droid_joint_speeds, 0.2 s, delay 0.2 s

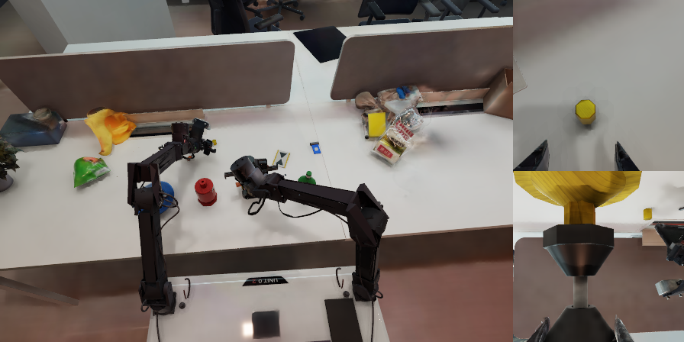R joints 53 106 80 -11 40 -154, 399 24 177, 86 9 -49, -10 100 1, 40. L joints -4 132 98 -7 20 18, 604 197 56, 66 -40 -64, -52 -85 0, 40. Camera -153 14 913, 57 -2 -82, -6 -100 -2

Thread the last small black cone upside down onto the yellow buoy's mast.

[0.00, 0.00, -0.06, 0.09, 0.01, -0.01, 1.00, 0.00, 0.00, 0.00, 0.00, 0.00, 0.00, 0.56]
